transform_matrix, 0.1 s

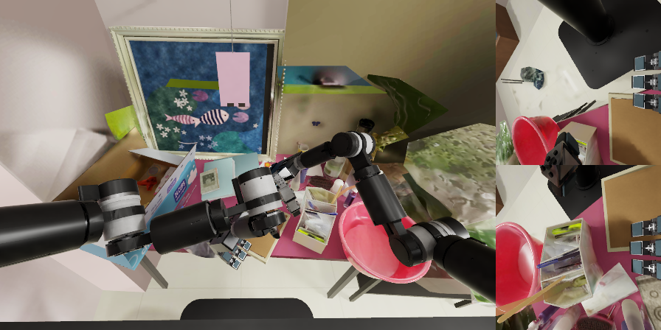R 480 -152 156, -54 -55 -63, -75 -3 67, 114, tips -111 -40 144, -160 -172 130, -135 -194 131, -108 -213 123. L 348 -51 165, -29 -81 -51, -27 58 -77, 114, tips -111 42 144, -160 174 129, -135 195 129, -109 215 122. Base. Camera 43 0 842, 68 -1 -74, -1 -100 0
right matrix: 0.388 -0.745 -0.542 0.480 -0.834 -0.034 -0.551 -0.152 0.392 0.666 -0.635 0.156; gripper: 0.114; thumb: -0.111 -0.040 0.144; index: -0.160 -0.172 0.130; middle: -0.135 -0.194 0.131; ring: -0.108 -0.213 0.123
left matrix: -0.918 -0.269 -0.292 0.348 0.087 0.582 -0.809 -0.051 0.387 -0.768 -0.511 0.165; gripper: 0.114; thumb: -0.111 0.042 0.144; index: -0.160 0.174 0.129; middle: -0.135 0.195 0.129; ring: -0.109 0.215 0.122
base: 0.000 0.000 0.000

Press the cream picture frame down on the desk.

right matrix: 0.382 -0.756 -0.531 0.468 -0.843 -0.049 -0.536 -0.152 0.380 0.652 -0.656 0.153; thumb: -0.112 -0.040 0.144; index: -0.161 -0.172 0.129; middle: -0.136 -0.195 0.131; ring: -0.109 -0.214 0.123
left matrix: -0.918 -0.268 -0.292 0.348 0.087 0.582 -0.808 -0.051 0.386 -0.768 -0.511 0.165; thumb: -0.111 0.041 0.144; index: -0.161 0.174 0.129; ring: -0.109 0.216 0.121
base: 0.000 0.000 -0.001
